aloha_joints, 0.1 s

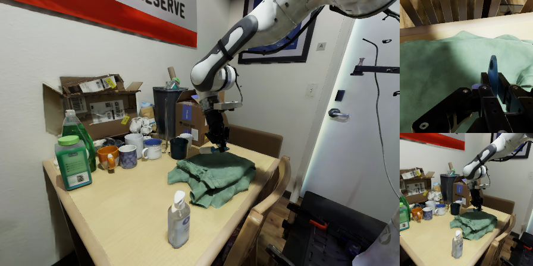R joints -23 27 13 -106 -8 105 -1, 495 -112 154, -47 5 -88, 10 99 0, 12. Camera 189 407 424, 61 -72 -33, -75 -66 5
[-0.400, 0.465, 0.219, -1.850, -0.139, 1.824, -0.022, 0.14]

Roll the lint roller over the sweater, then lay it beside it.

[-0.403, 0.466, 0.220, -1.849, -0.132, 1.817, -0.023, 0.00]
